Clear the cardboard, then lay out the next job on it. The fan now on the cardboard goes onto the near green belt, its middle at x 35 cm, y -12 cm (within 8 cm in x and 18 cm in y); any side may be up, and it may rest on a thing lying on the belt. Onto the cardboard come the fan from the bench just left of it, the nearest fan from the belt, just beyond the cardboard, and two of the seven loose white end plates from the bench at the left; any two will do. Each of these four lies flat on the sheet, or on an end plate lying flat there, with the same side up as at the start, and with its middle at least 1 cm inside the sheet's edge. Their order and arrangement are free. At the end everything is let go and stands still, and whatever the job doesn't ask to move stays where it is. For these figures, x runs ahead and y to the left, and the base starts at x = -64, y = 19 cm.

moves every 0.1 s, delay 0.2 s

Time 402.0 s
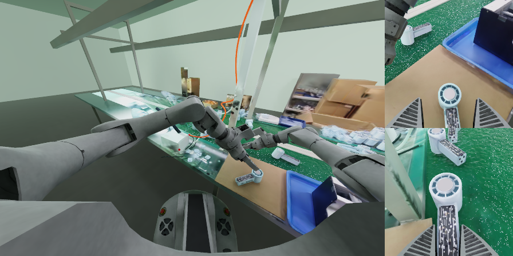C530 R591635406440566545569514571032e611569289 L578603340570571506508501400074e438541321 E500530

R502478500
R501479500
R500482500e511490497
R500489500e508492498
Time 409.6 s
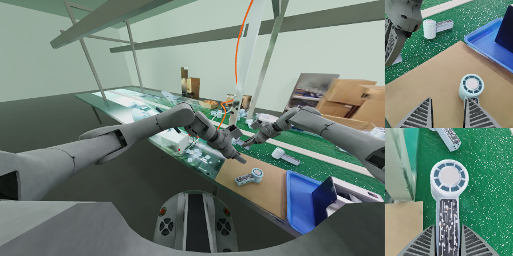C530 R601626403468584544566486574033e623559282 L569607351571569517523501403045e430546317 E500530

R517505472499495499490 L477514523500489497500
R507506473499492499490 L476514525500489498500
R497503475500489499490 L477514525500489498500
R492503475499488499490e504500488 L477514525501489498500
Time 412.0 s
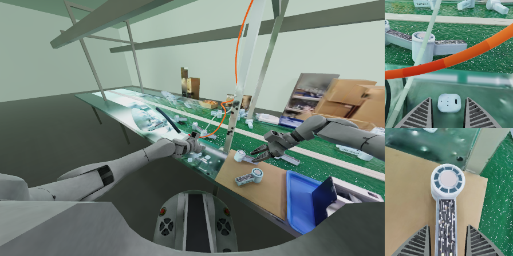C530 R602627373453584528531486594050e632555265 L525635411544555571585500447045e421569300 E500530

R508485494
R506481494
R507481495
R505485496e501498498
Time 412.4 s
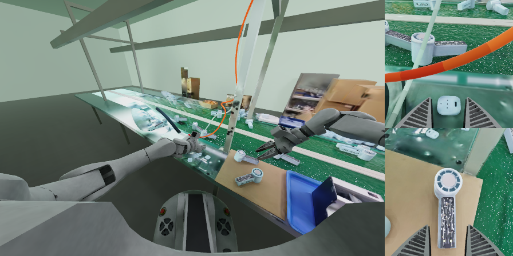C530 R606619371453584528531486594050e634549263 L525635412544555571585500448045e422569301 E500530

R503489497e499502499
R503498494
R504497496
R504494498
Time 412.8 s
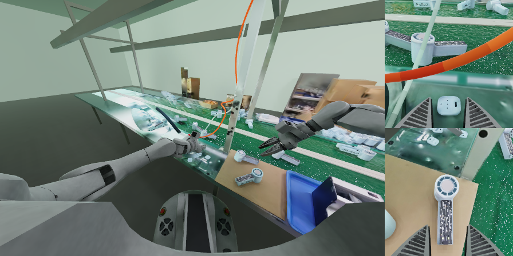C530 R608612370453584528530485594050e635547262 L525635412544555571585500447045e422569301 E500530

R503493498
R502493499
R502495498e499505500
R502494499e498506500
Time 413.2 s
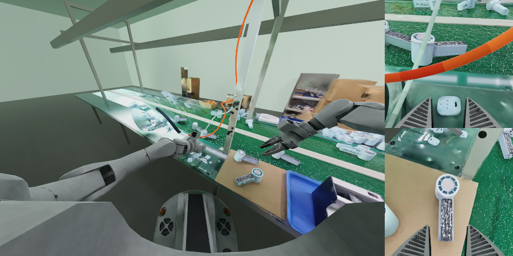C530 R609610369454584528530486594050e635546262 L525635412544555571585500447045e422569301 E500530

R501502496
R501502498
R501501499
hold
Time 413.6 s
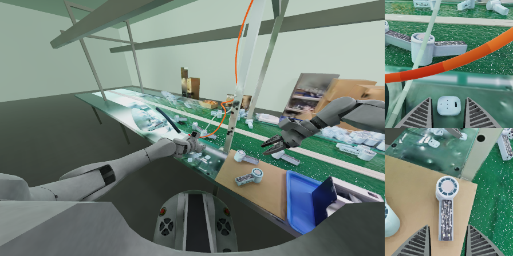C530 R609608369453584528530486594050e635546262 L525635412544555571585500447045e422569301 E500530

hold
L502502503
L504504505
L504503505
L503502505
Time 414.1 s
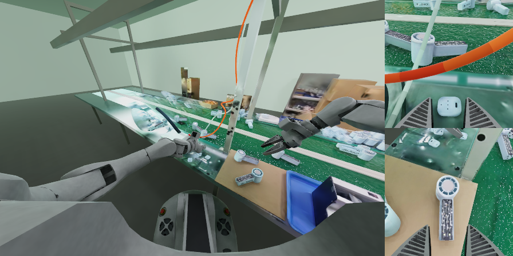C530 R609608369453584527530486594050e635546262 L526636413544555571585500447045e422569301 E500530

L502502504
L502502502
L502501501
L501501501
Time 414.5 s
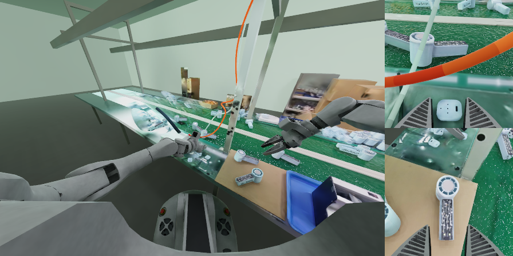C530 R610608369453584527530486594050e635547262 L527637415544555571585500448045e424569302 E500530

L500501501501500500495
L500500500500500500495
L500501499500500500494
L500502499500500501494
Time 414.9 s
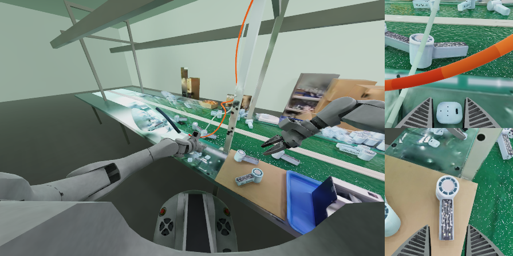C530 R610608369453584527530486594050e635547262 L527637415544554571585500447042e425569303 E500530

L500501499500500500494
L500501499499500500494
L500501499499500500494
L500501500500500500494
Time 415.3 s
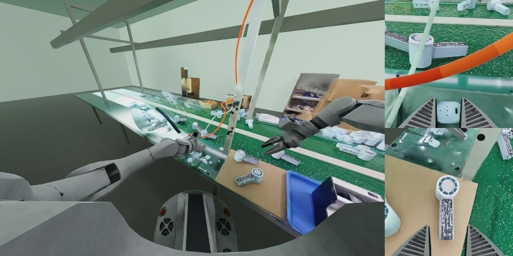C530 R610608369453584527530486594050e635547262 L527637415544554571585500447032e425569303 E500530

L500501500500500500494
L500501500500500500495
L500501500500500500495
L499494498500500500507
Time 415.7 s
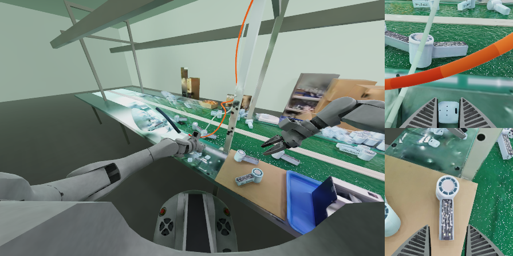C530 R610608369453584527530486594050e635547262 L527637415544555571585500447029e425569303 E500530

L498488497
L497484497
L497484497
L498489499
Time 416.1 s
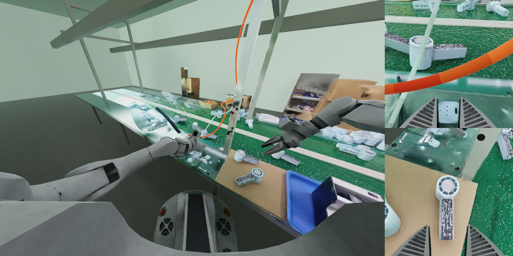C530 R610608369453584527530486594050e635547262 L527634414544555571585500447029e424568302 E500530

L499495501
L499497501
L499497501
L499497501
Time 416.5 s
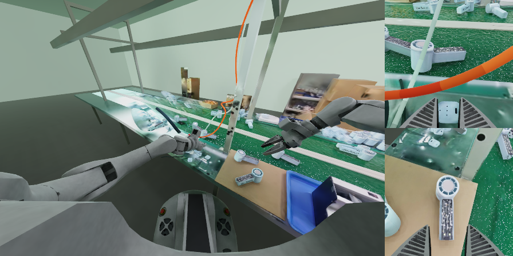C530 R610608369453584527530486594050e635547262 L527631413544555571585500447029e422567302 E500530

L499498501
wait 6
L508499489500504500500
L516499478500508500500
L521502471500510501500
L520502470500510501500
L521502468500510500500
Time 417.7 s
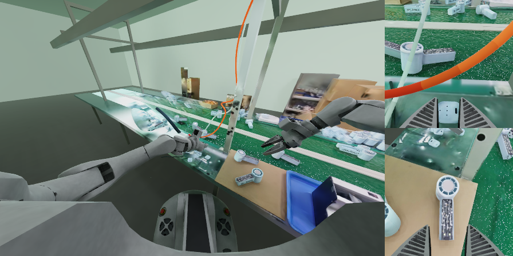C530 R610608369453584527530486594050e635547262 L531630408549554568581500442029e421567302 E500530

L512503481500506500500
L512504480499507501500
L518502473500509501500
L521500470500510500500e498503496
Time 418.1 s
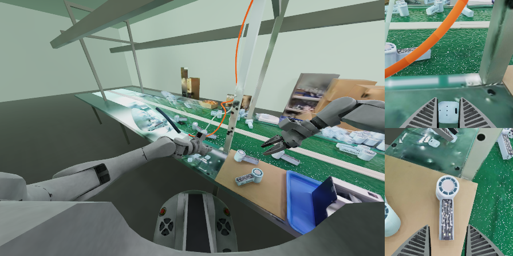C530 R610608369453584527530486594050e635547262 L538630398557555562574500433029e419566301 E500530

L513501480500507500500
L514504478500507500500
L519504471500509500500
L522502468499510500500
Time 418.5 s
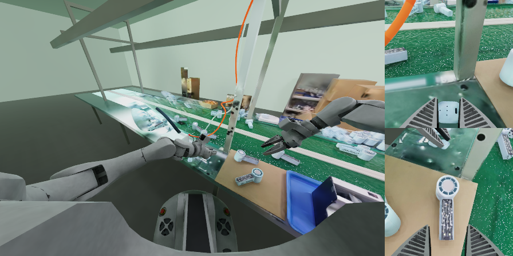C530 R610608369453584527530486594050e635547262 L544629389563554555565500424029e418567300 E500530

L514500480500506500500
L513500481501506501500
L518501473500509501500
L521500470500511500500
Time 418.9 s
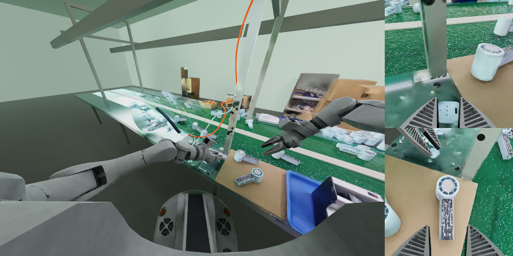C530 R610608369453584527530486594050e635547262 L551630378569555548557500418029e418566300 E500530

L514499482500507500500
L514502482500506500500
L519506474500509500500
L515504480500507500500
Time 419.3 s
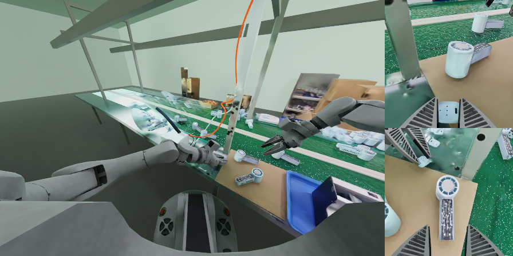C530 R610608369453584527530486594050e635547262 L558630369574555539547500412029e419566301 E500530

L506508495e504507497
L501516500e504510495
L501514496499500499514
L501507496500500499513
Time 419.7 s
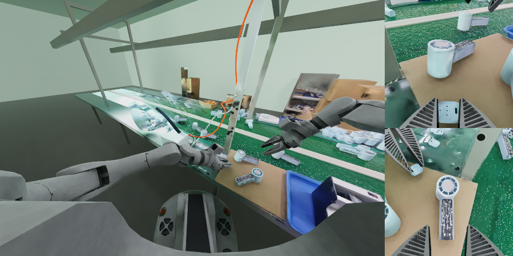C530 R610608369453584527530486594050e635547262 L562633364576555534541501409029e420567302 E500530

L501504497500500500508
L500504498
L500503498
L501503498
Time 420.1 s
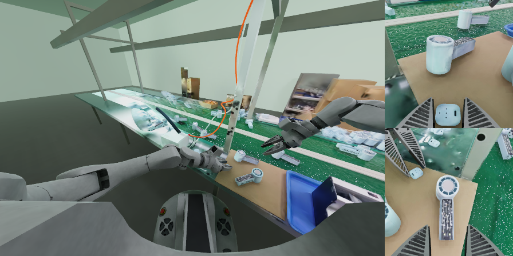C530 R610608369453584527530486594050e635547262 L562635364576554535541501409041e421568300 E500530

L494498495499500500505
L486493493500500500505
L474490500500497500500
L467493506500494501500
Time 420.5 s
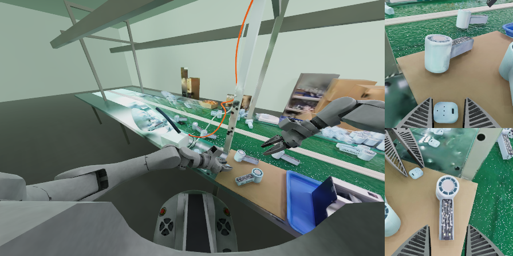C530 R610608369453584527530486594050e635547262 L561634362577554534541500409044e419568300 E500530

L472497507500494501500
L473500509499493500500
L470500514499492500500
L468500516500491500500
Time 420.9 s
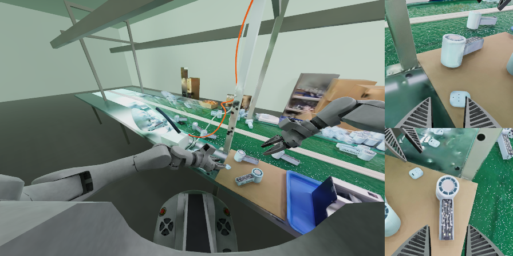C530 R610608369453584527530486594050e635547262 L550631365574555540547500412045e412566295 E500530

L468499517500490500500
L469500516500491500500
L471500514500492500500
L482500508500494500500e494502490
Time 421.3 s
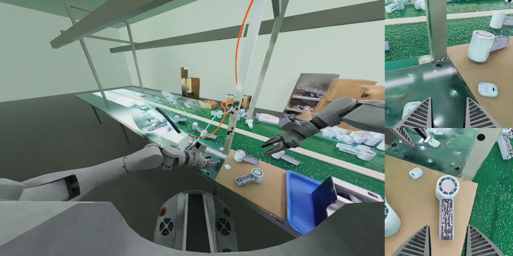C530 R610608369453584527530486594050e635547262 L537630372568555549559500419045e406565291 E500530

L489502510500495500500e499505494
L491506511500496500500
L490506513500496500500
L492503512500496500500
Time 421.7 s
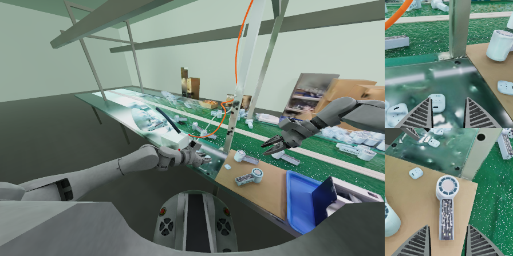C530 R610608369453584527530486594050e635547262 L530631376563555555565500424045e404565288 E500530

L496501508
L501502506
L503503505
L505502505
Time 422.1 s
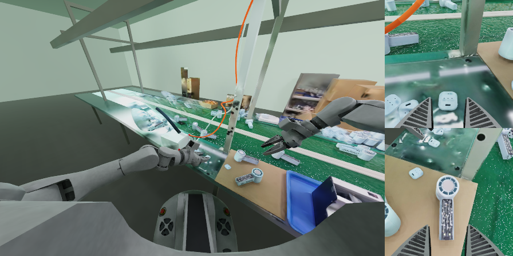C530 R610608369453584527530486594050e635547262 L527633380561555557568501427045e405566288 E500530

L505500506
L505500506
L505501506
L503500505
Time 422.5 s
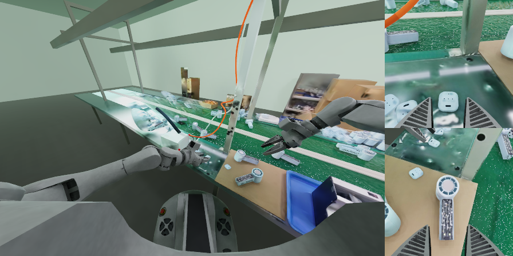C530 R610608369453584527530486594050e635547262 L529635381561556557568500427045e406567289 E500530

L502498503
L501497502
L501497502
L501498502
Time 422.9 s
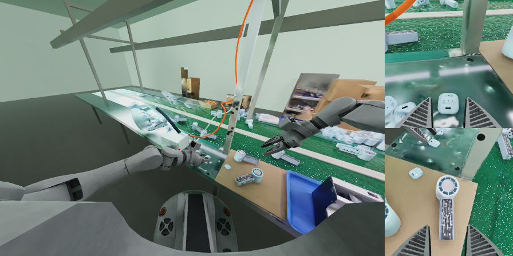C530 R610608369453584527530486594050e635547262 L530635382561555557568500427045e407568289 E500530

L500498502
L500498502
hold
hold
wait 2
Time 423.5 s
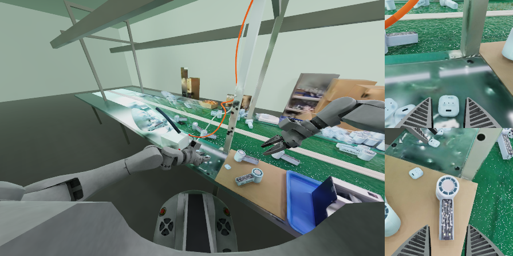C530 R610608369453584527530486594050e635547262 L530635383561555557568500427045e408568290 E500530

L503502503
L505505505
L506505505500500499495
L505503504500500499495
L504502503500500500495
L504502502
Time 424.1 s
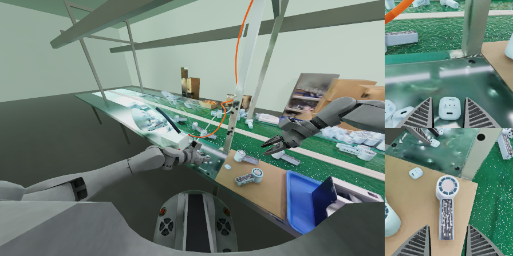C530 R610608369453584527530486594050e635547262 L531636384561555557568500427042e409568291 E500530

L502502501
L501501501
L501500500500500500495
L501501499500500500495
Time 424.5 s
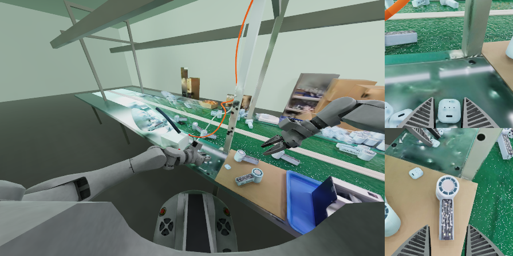C530 R610608369453584527530486594050e635547262 L532637385561555557568500427038e411569291 E500530

L501501499500500500494
L501501499500500500494
L500501500500500500494
L500501500500500500494
